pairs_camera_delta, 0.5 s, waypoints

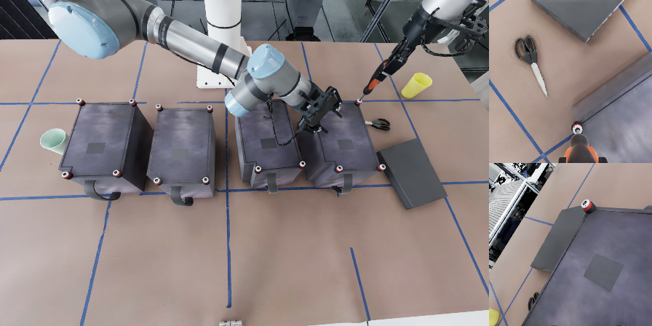R 272 -126 636, 75 35 56, -60 72 35, 56. L 402 -261 588, -7 39 92, -55 75 -36, 33. Camera 705, 5 -41 -91

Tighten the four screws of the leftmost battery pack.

R: position x=+0 y=+0 z=+0 grip=+1 | L: position x=+0 y=+1 z=+2 rotation rx=-0.5 ry=+0.8 rz=-0.3 grip=-23
